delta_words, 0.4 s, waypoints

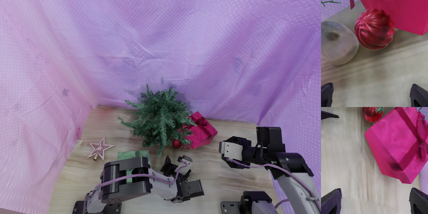R 249 638 291, -49 72 49, 17 -47 87, 63. L 46 789 307, -2 40 92, 87 46 -18, 74. Camera 828, -2 77 64, 100 3 0

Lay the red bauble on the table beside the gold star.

R close 1 L right 11 down 2 away 44 cw 5 tipright 1 close 1
